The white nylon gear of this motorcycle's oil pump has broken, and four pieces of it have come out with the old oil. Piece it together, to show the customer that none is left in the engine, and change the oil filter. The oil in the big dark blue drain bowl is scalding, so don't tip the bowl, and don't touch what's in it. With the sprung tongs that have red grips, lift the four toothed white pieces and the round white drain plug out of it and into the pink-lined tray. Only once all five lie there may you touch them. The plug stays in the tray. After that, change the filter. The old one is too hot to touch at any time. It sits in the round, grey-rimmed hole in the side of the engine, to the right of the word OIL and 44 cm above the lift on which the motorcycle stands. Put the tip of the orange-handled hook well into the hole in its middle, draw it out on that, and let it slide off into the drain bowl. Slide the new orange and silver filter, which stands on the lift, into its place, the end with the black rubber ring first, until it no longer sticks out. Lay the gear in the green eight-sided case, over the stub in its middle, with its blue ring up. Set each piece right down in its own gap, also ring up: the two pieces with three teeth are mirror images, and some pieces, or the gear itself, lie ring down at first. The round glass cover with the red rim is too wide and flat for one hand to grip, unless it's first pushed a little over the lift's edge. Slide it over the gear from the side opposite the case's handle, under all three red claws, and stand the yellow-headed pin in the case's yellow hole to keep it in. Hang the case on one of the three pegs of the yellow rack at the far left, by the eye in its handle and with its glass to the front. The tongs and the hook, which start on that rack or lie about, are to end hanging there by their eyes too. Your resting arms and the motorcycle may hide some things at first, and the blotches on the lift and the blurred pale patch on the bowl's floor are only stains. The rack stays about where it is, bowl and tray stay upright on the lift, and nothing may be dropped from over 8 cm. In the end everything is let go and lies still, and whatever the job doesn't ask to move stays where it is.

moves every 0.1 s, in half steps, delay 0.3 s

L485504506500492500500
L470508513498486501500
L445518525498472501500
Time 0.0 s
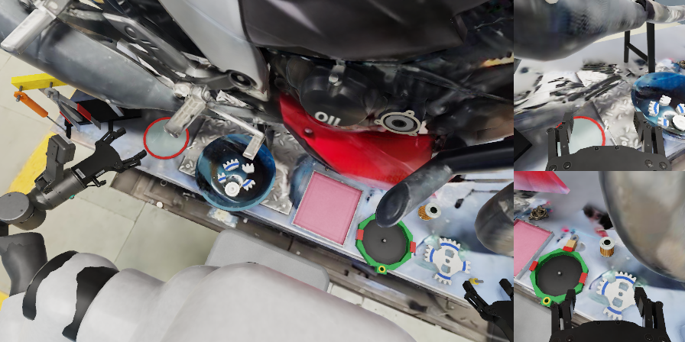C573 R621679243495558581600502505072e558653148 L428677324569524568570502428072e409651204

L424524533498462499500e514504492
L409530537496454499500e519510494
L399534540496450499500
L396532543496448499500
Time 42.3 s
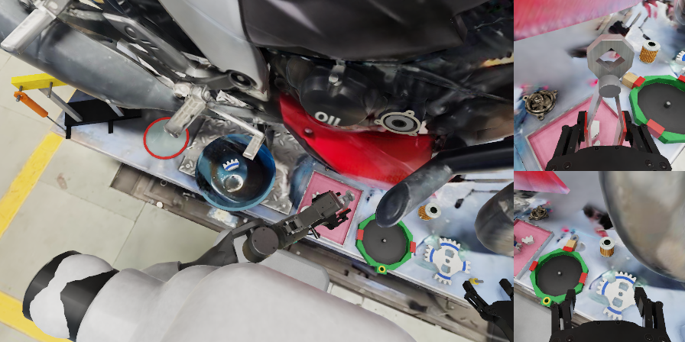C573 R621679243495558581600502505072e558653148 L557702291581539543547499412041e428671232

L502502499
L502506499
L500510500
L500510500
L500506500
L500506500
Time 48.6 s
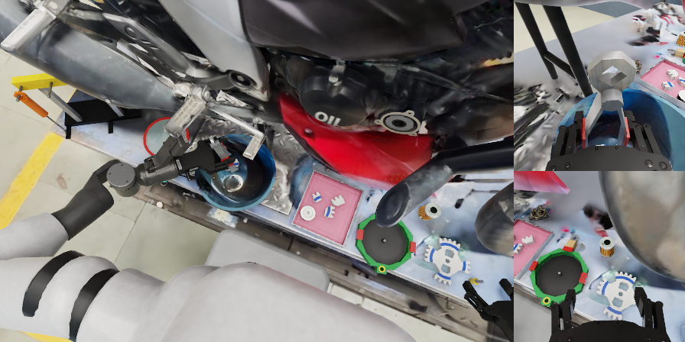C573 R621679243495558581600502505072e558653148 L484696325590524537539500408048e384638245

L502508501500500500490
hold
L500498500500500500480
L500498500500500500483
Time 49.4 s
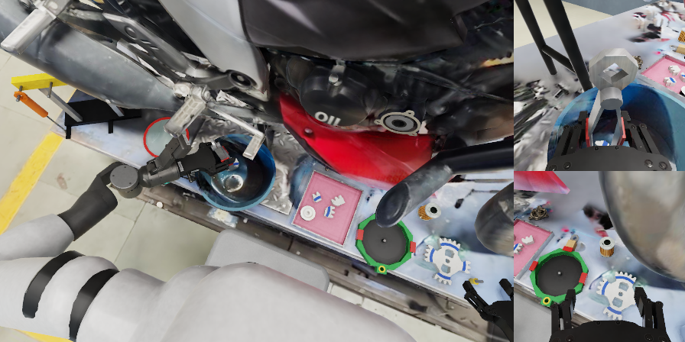C573 R621679243495558581600502505072e558653148 L484699325590524537539500408039e385640245

L501474502
L502468501
L502472499
L501484498
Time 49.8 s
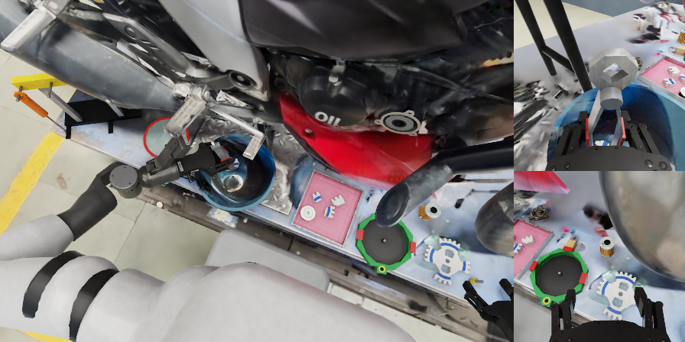C573 R621679243495558581600502505072e558653148 L484697325590524537539499408039e385639245

L501494498
hold
hold
hold
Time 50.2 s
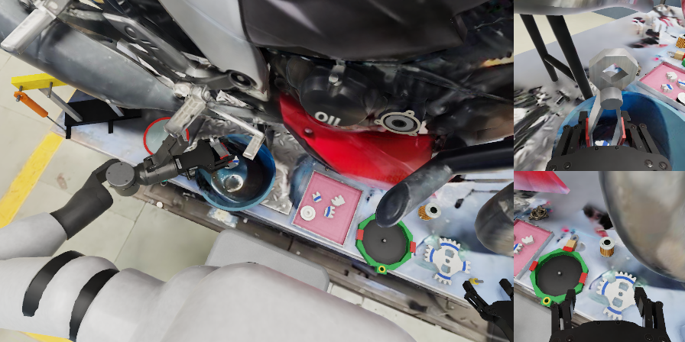C573 R621679243495558581600502505072e558653148 L484694325590524537539500408039e383637245

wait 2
L487490491507506496490
L472482481516512491490
L476472461524522489490
L489462443528530488490
L531464441521528494490
L563472446513524502490
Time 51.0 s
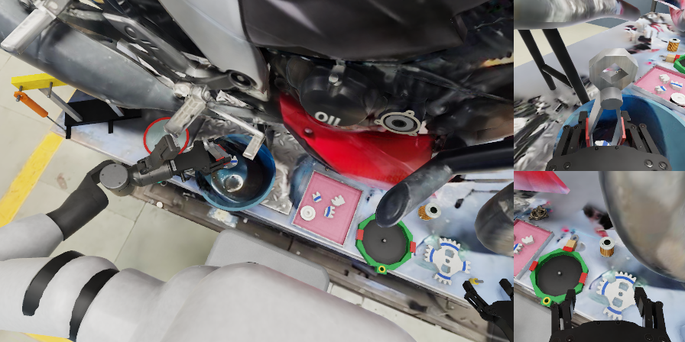C573 R621679243495558581600502505072e558653148 L481689320594514531530508405039e383636244

L586466444511526503490
L586464446509526504490e511520509
L589466447509524504490e515528510
L589464447509524502490
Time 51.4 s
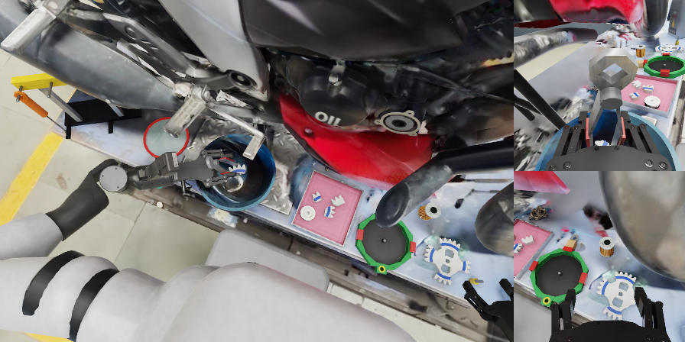C573 R621679243495558581600502505072e558653148 L491683308599511513511519402039e383636245

L591472448507524502490
L591482448504524505490
L592492452500524506490
L593498456500524506490
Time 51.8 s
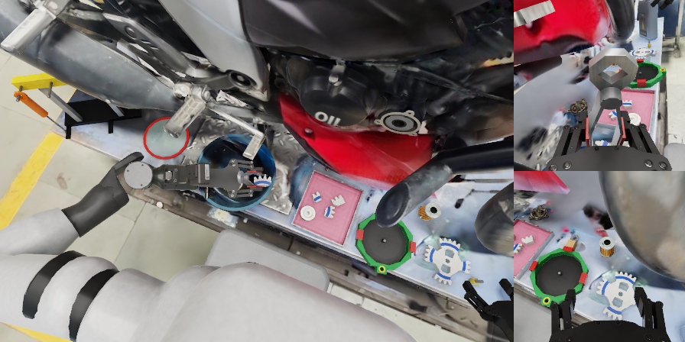C573 R621679243495558581600502505072e558653148 L508679297599515497493524403039e387642249

L593508460495524506490
L592516465492524507490e583568536
L589526470490522509490e590562536
L588530472488520510490
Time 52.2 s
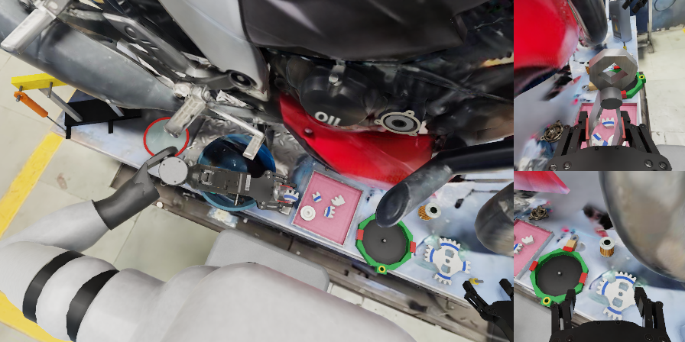C573 R621679243495558581600502505072e558653148 L526680288596521480475521405039e398653256

L586536473486520510490
L584538473486520510490
L583540476486518510490
L581540476487518512490
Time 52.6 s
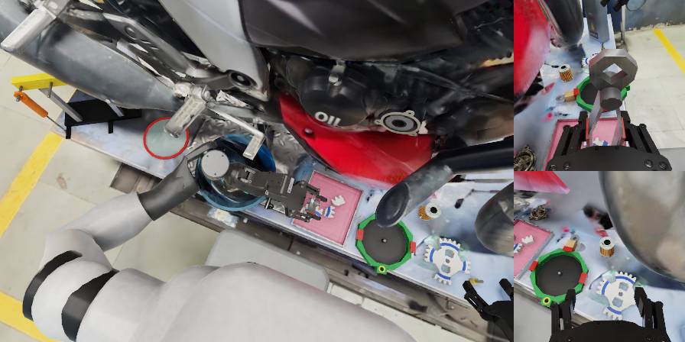C573 R621679243495558581600502505072e558653148 L543687281590525464460511409039e415663264

L552542485492512507490
L524540495499506502490
L504540499
L501530498
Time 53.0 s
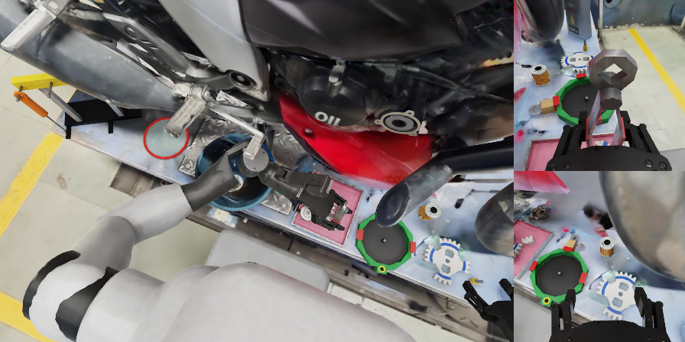C573 R621679243495558581600502505072e558653148 L557694277583527452450501414039e430667269

L501518498498500501514
L501508498
L501500498499500498496
L499500498500500500489
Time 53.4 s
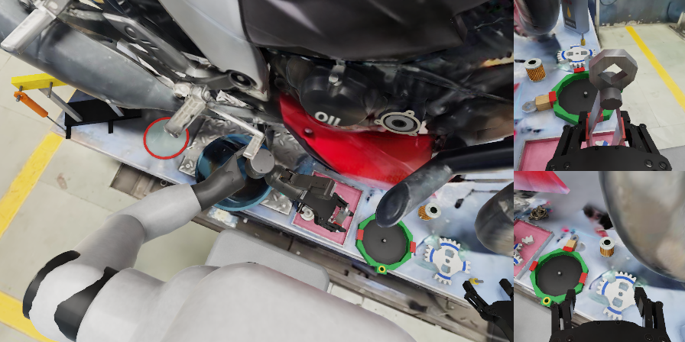C573 R621679243495558581600502505072e558653148 L558701277583529451449500414042e434668270

L500502500500500500491
hold
hold
hold
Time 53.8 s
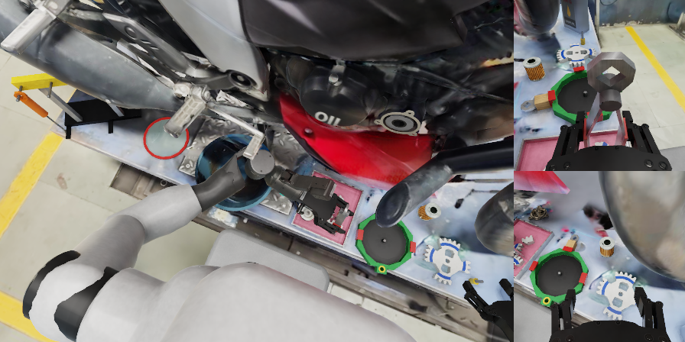C573 R621679243495558581600502505072e558653148 L558701277583528451449500414044e434668270

L500500500500500500506
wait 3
L501480498
L499462498
L472454489492494502500
L442460481486488508500
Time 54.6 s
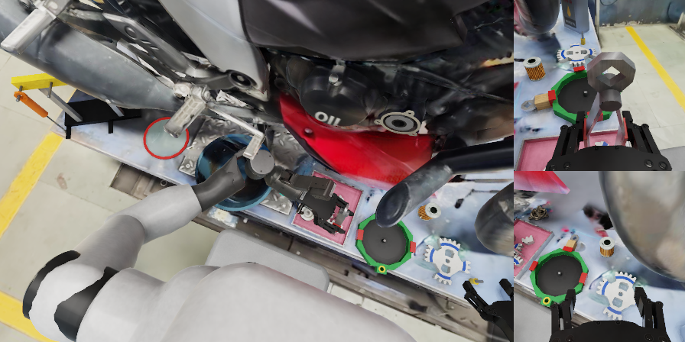C573 R621679243495558581600502505072e558653148 L558700276583528451449500414044e432668269

L406470465481482514500
L385470456477478515500
L371480458473474516500
L371484467473472516500
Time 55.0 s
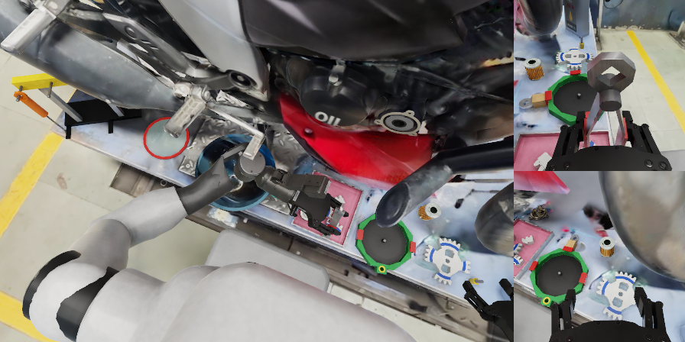C573 R621679243495558581600502505072e558653148 L548692274585529456457490410044e420664264

L368494484478468517500
L366500499480466518500
L366512520484464517500e412382426
L370518534488462516500e436390425
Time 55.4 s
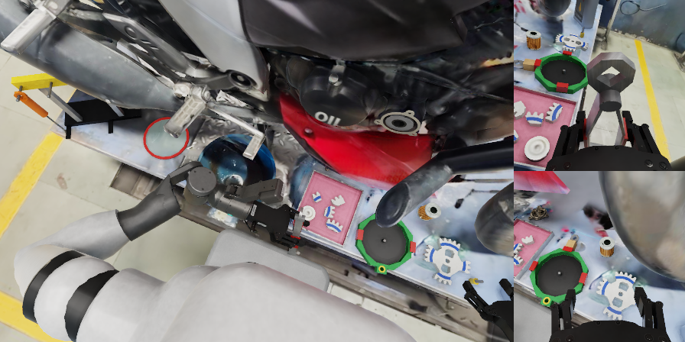C573 R621679243495558581600502505072e558653148 L523687269590531469478470407044e396651249

L374524545490460517500
L375526549490462517500
L376526553490460517500
L376526555490458515500
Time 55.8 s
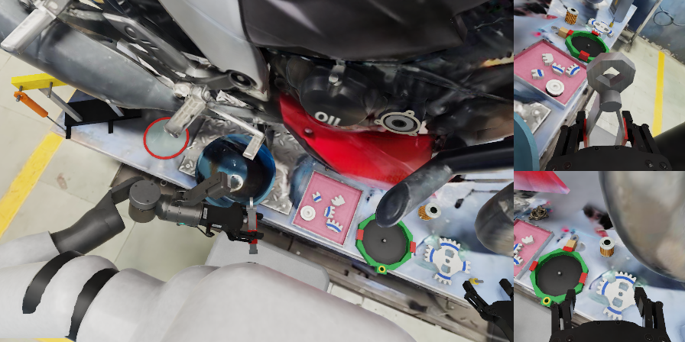C573 R621679243495558581600502505072e558653148 L497690276592538491507461408044e382631235

L376524555490458515500
L375524555492460515500e526488419
L375524557492460515500e532504424
L376522561492458515500
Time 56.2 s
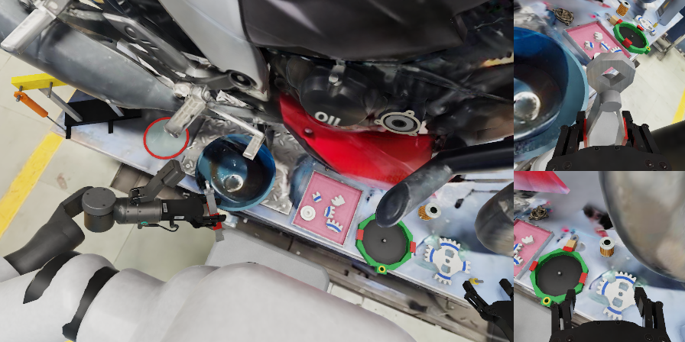C573 R621679243495558581600502505072e558653148 L476693286588546511533458416044e380620222

L378520561494458514500
L376520559494458514500e527518463
L377522557492460515500e528530469
L379518563494458514500
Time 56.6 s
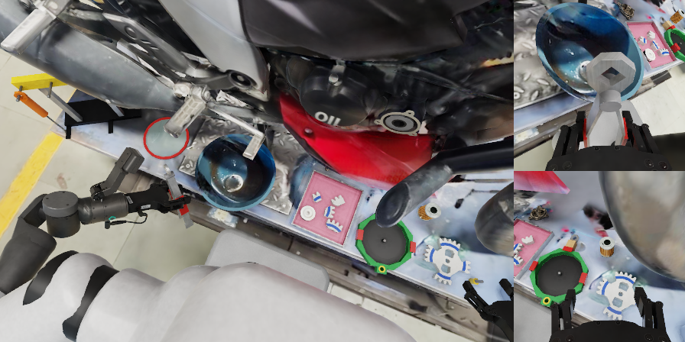C573 R621679243495558581600502505072e558653148 L452698298576556532559458432044e385620210

L379512564498458513500
L381510564500460515500
L385504569504460515500
L390496574511460516500e523548500
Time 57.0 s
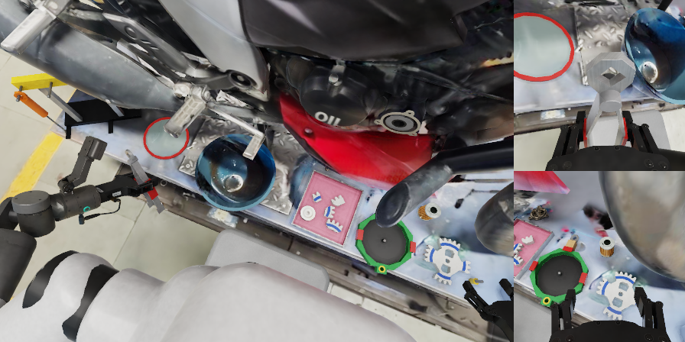C573 R621679243495558581600502505072e558653148 L424703311556566550583463458044e389625205

L398486578520460517500e530558497
L403478581526460517500
L410472583533462520500
L412470584535462521500
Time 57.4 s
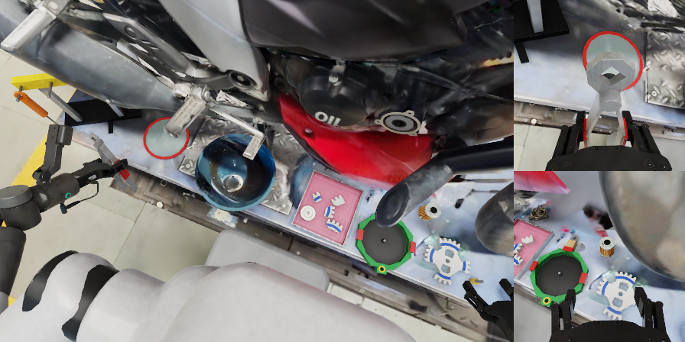C573 R621679243495558581600502505072e558653148 L401703325530568567595476481044e393633205

L427472578532466518500
L435474571530470516500
L456482548522480510500
L474490531512488505500
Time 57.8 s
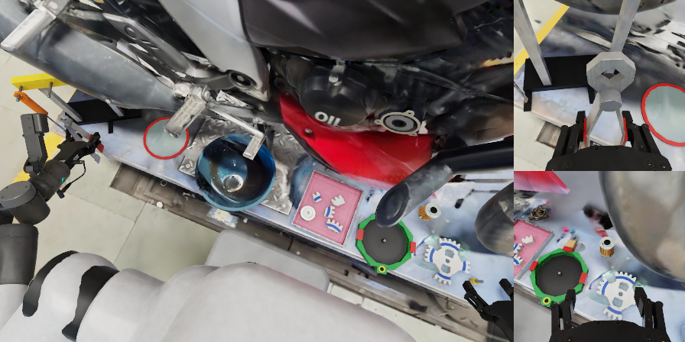C573 R621679243495558581600502505072e558653148 L383697342500552585600493504044e399643208

L487498514505494503500
L497500505
L500500500
hold
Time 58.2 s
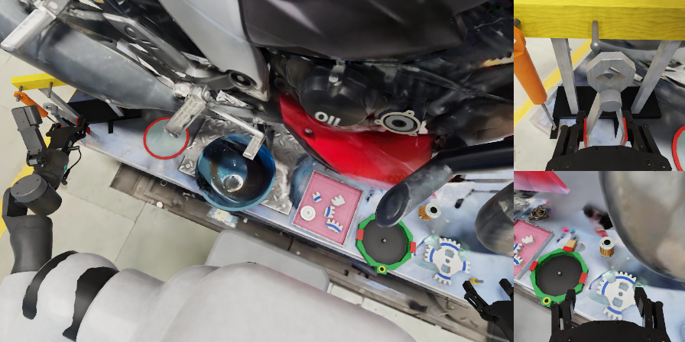C573 R621679243495558581600502505072e558653148 L376694349488542590599498514044e401649212

hold
L491504511
L485508521500504500500
L486508525
L486508525499504502500
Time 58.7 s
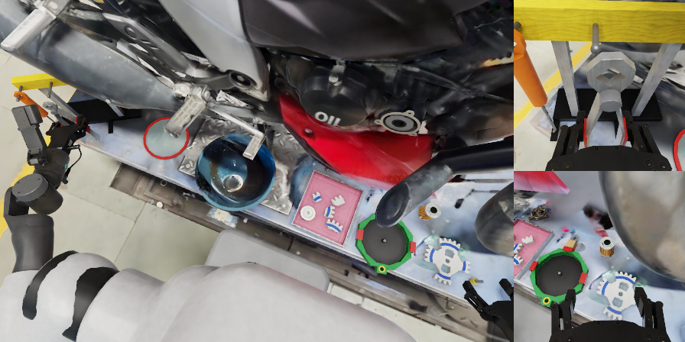C573 R621679243495558581600502505072e558653148 L375694349488542590599498514044e401650213

L494504516
L498500507
hold
hold
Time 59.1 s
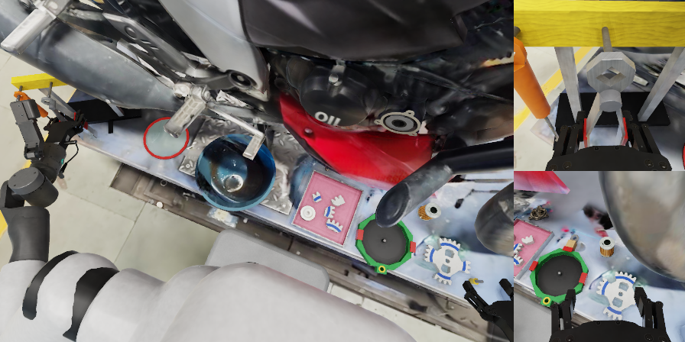C573 R621679243495558581600502505072e558653148 L373696353490542590599499512044e399650217

L504500499
L505498496500498500500
L505498496
L503500497
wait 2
